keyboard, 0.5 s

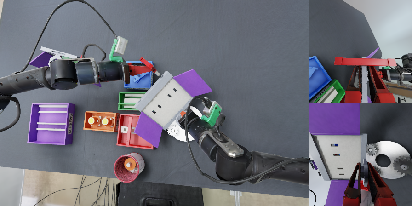R -11 572 32, -41 77 49, 57 64 -52, 11. L -113 485 172, 89 43 18, 46 -73 -51, 13. Camera 676, -19 97 13, 98 19 0

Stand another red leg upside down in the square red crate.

R> x11 L> a59 f5 s38 i22 e17 j7 x13
